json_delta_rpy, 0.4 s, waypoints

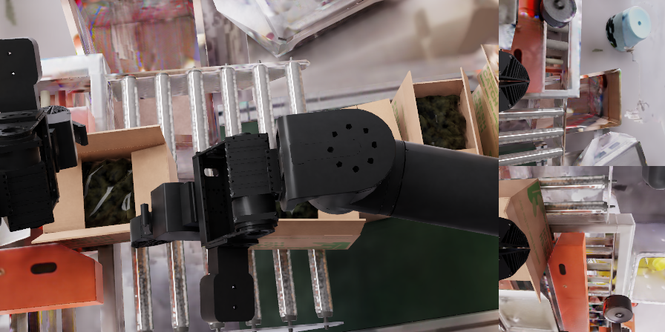R 369 121 365, 4 57 -82, 5 82 57, 0. L 540 210 368, 56 2 -83, -6 -100 -7, 0. Camera 200 19 1209, 27 -5 -96, -18 -98 0

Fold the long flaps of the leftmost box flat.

{"right": {"position": {"x": -4.7, "y": -0.7, "z": -26.0}, "rotation": {"roll": -0.1, "pitch": 0.0, "yaw": 0.2}}, "left": {"position": {"x": 4.6, "y": -0.2, "z": -23.0}, "rotation": {"roll": 0.1, "pitch": 0.2, "yaw": 0.0}}}
